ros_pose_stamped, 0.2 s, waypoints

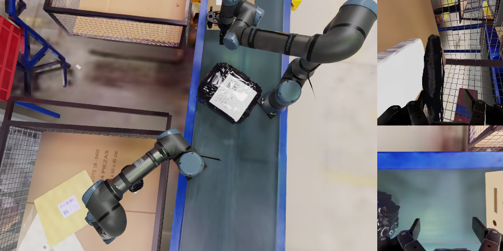R 475 -256 532, -1 0 -100, 74 -67 0, 88. L 140 729 134, 19 -91 -37, 8 -36 93, 69. Camera 14 310 1662, 14 -10 -99, -59 -81 0
right_pose: {position: {x: 0.4748, y: -0.2562, z: 0.5318}, orientation: {x: 0.914, y: 0.406, z: -0.005, w: 0.001}}
right_gripper: {position: 0.0876}
left_pose: {position: {x: 0.1401, y: 0.7291, z: 0.1340}, orientation: {x: 0.822, y: 0.085, z: 0.056, w: 0.560}}
left_gripper: {position: 0.0688}

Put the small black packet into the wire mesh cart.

left_pose: {position: {x: 0.1401, y: 0.7306, z: 0.1341}, orientation: {x: 0.825, y: 0.084, z: 0.056, w: 0.556}}
left_gripper: {position: 0.0873}
